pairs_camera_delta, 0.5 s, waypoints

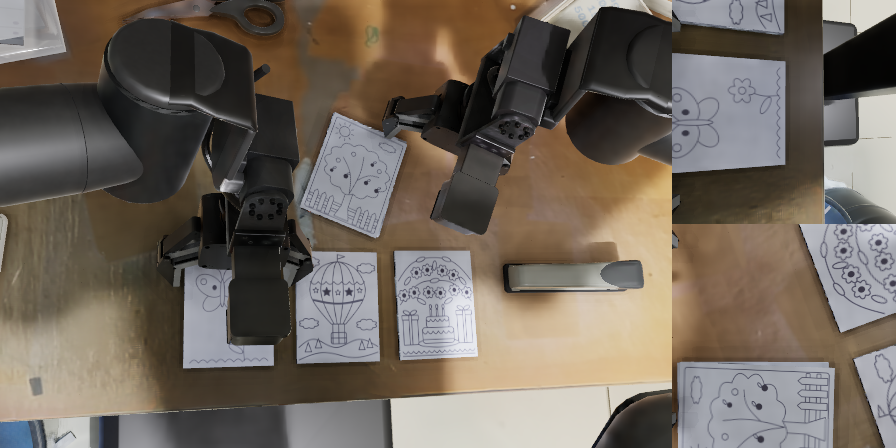R 109 -85 766, -26 18 95, -91 -36 -18, 105. L -109 59 686, -24 53 81, -96 -3 -27, 105. Camera 706, 27 -17 -95

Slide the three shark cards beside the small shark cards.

R: position x=+51 y=+11 z=+2 rotation rx=+0.0 ry=-0.5 rz=+0.1 grip=+1 | L: position x=-1 y=-1 z=-1 rotation rx=-0.3 ry=+0.1 rz=+0.0 grip=+1
